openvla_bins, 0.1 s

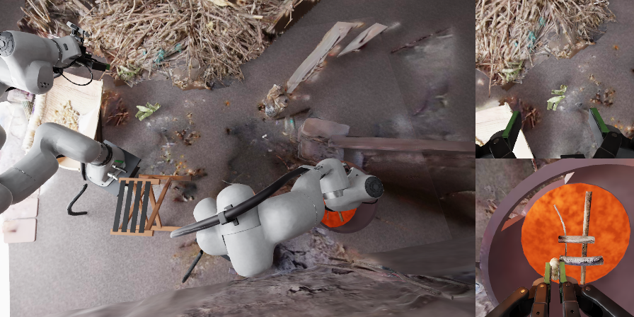R 424 154 1059, -2 19 98, 97 -23 6, 13. L -581 -407 972, 23 -25 94, 88 47 -9, 91. Camera 1424, 0 -21 -98

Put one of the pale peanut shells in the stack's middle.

132 136 143 128 128 128 1 128 128 128 128 128 128 255
